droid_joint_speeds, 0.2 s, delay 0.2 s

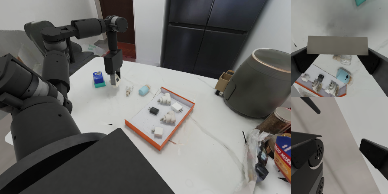R joints 92 -92 73 30 -10 -19 -157, 259 -404 -429, 23 3 -97, 6 -100 -2, 86. L joints -19 21 27 -66 -106 94 -124, 408 667 90, -16 -13 -98, 76 62 -20, 75. Torso joints 479. Base. Head 50 46. Camera 123 60 607, 45 53 -72, 76 -65 0

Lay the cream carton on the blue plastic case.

[0.00, 0.00, 0.00, 0.00, 0.00, 0.00, 0.00, 0.00, 0.29, -0.80, -0.48, 0.71, -0.94, -0.27, 0.93, 0.25, 0.000, 0.000, 0.000, 0.00, 0.00, 0.00]
